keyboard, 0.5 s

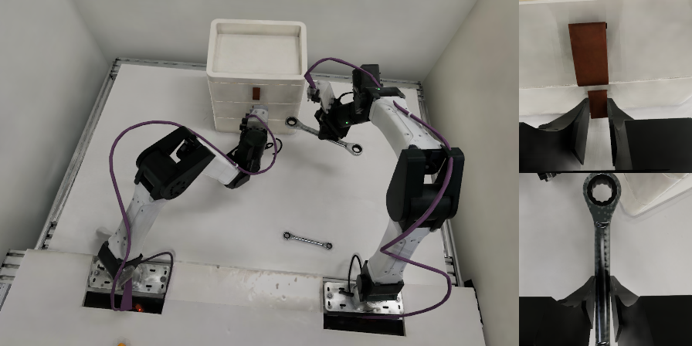R 198 754 528, -56 77 31, 47 -1 89, 17. L 7 835 603, 9 18 98, 100 0 -9, 18. Camera 896, 2 89 46, 100 -2 0

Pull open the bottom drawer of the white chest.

R> a5 r1 s1 x17 L> a3 f1 s50 x18
